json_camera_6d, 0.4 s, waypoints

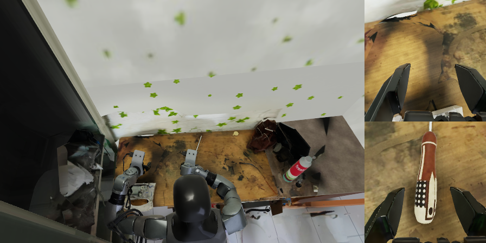R 46 231 1163, 15 4 99, 97 20 -15, 58. L -187 199 1086, 20 -21 96, 97 20 -15, 57. Camera 1145, -1 -56 -83
{"right": {"position": [0.046, 0.231, 1.163], "rotation": [0.206, -0.979, 0.010, 0.968, 0.202, -0.152], "gripper": 0.058}, "left": {"position": [-0.187, 0.199, 1.086], "rotation": [0.161, -0.957, -0.242, 0.967, 0.202, -0.154], "gripper": 0.057}}

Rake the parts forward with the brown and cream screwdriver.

{"right": {"position": [0.046, 0.251, 1.191], "rotation": [0.211, -0.977, 0.006, 0.965, 0.208, -0.158], "gripper": 0.057}, "left": {"position": [-0.187, 0.200, 1.087], "rotation": [0.162, -0.957, -0.242, 0.967, 0.203, -0.154], "gripper": 0.057}}
